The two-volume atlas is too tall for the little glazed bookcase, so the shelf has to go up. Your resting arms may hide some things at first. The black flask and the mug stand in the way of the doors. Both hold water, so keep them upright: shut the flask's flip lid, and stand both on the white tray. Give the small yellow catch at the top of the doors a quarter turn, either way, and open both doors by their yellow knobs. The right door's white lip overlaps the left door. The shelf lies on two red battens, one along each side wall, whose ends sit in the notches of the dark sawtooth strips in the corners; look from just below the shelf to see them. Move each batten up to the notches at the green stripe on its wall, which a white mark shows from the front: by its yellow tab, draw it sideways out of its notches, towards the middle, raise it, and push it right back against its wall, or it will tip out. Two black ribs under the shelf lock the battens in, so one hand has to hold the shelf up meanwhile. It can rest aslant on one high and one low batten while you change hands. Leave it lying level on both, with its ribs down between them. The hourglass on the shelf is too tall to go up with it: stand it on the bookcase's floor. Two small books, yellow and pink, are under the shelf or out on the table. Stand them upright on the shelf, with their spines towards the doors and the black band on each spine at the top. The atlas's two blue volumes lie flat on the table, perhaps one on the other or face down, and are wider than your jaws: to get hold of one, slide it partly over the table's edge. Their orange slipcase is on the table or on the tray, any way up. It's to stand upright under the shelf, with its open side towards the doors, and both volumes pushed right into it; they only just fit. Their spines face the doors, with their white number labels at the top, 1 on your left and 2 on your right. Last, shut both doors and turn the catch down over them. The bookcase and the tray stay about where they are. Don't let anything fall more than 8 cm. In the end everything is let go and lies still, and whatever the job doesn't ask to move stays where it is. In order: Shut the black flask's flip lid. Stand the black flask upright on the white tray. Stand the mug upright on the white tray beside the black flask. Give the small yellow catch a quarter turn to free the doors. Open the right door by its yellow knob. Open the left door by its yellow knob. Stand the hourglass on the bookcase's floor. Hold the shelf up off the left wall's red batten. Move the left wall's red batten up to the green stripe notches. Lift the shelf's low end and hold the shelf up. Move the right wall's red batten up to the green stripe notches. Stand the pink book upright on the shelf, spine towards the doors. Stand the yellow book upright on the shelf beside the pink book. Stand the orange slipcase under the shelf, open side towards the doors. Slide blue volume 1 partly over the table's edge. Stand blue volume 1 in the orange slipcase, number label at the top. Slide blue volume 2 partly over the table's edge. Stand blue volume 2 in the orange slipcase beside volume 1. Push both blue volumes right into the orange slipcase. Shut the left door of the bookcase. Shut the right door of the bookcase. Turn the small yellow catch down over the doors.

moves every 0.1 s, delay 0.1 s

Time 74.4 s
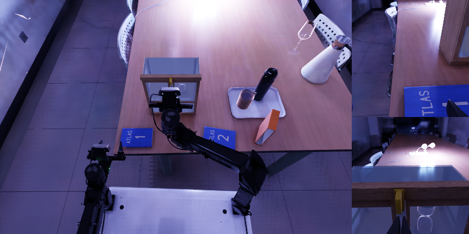C559 R490655379507500600600502493005 L416708344507513599600504492088

R496509501497499497529
R496508500497499496510
R496509500498498496500
R496510500498498496500
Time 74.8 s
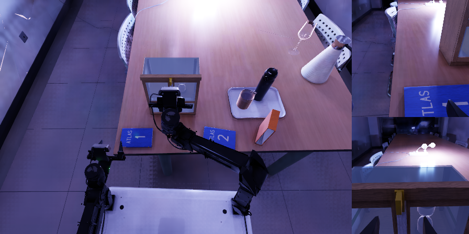C559 R490655379507500600600502493039 L416708344507513599600504492088

R496510500498498496500
R496509500498499496500
R496508500498499497500
R496508500498499497500
R496509500498498497500
R496509500498498496500
R496509500498499496500
R496509501498499497500
R496509500498498497500
R495509500497498496500
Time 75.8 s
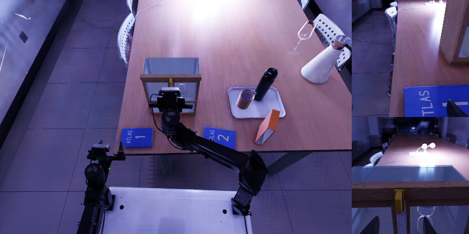C559 R490655379507500600600502493039 L416708344507513599600504492088

R496509500497499496500
R496509500498499496500
R496509500498498497500
R496509500498498497500
R496509500498499496500
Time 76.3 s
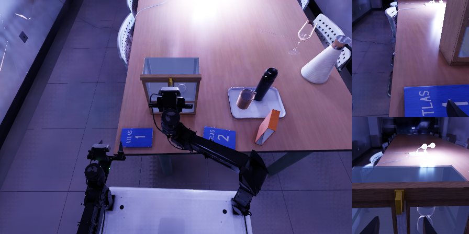C559 R490655379507500600600502493039 L416708344507513599600504492088

R496509500498499496500
R496509500498498497500
R496509500497498497500
R496509501497499496500
R496509501498499496500
R496509500498499497500
R496509500498498497500
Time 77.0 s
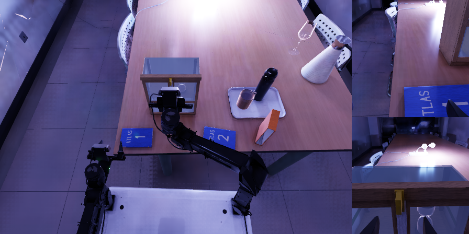C559 R490655379507500600600502493039 L416708344507513599600504492088

R496510500497498496500
R496510500497498496500
R496510500498499496500
R496509500498499497500
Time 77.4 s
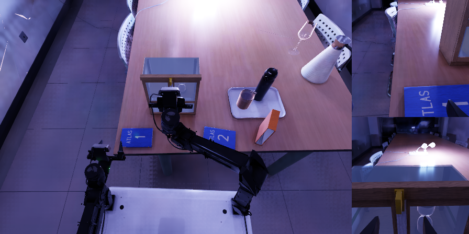C559 R490655379507500600600502493039 L416708344507513599600504492088

R496509500498499497500
R496510500498498496500
R496510500498498496500
R496510500497498496500
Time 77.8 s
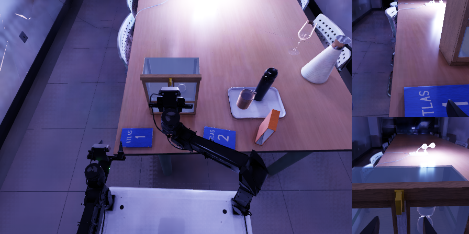C559 R490655379507500600600502493039 L416708344507513599600504492088

R496509500498499496500
R496509500498499496500
R496508500498499497500
R496509501498498496500
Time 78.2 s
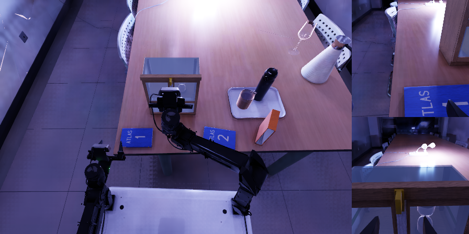C559 R490655379507500600600502493039 L416708344507513599600504492088

R496509500498498496500
R496509507498499497500
R496509515498499497500
R495509519498498496500
R494510518497498496500
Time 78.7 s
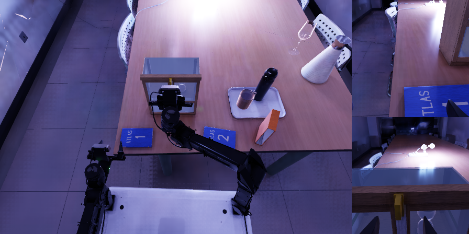C559 R490655381508500600600502492039 L416708344507513599600504492088

R494510515497498496500
R494512512497498496500
R494512510497498496500
R494511507497498496500
